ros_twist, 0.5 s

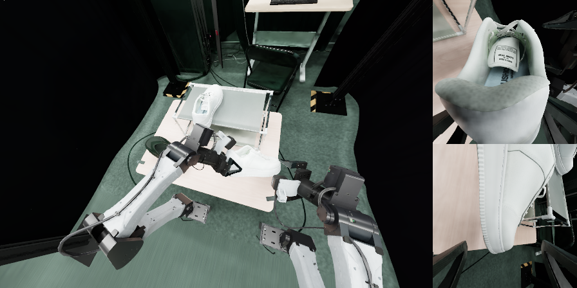R 228 -133 190, 49 62 -62, 76 4 65, 97. L 216 46 205, 16 -74 -65, -50 -63 60, 83. Camera 59 3 717, 40 23 -89, 27 -95 -13

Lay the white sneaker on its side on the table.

right_twist: {linear: {x: 0.037, y: 0.044, z: -0.046}, angular: {x: -0.01, y: -0.01, z: -0.01}}
right_gripper: {position: 0.098}
left_twist: {linear: {x: 0.000, y: 0.000, z: 0.000}, angular: {x: 0.00, y: 0.00, z: 0.00}}
left_gripper: {position: 0.043}
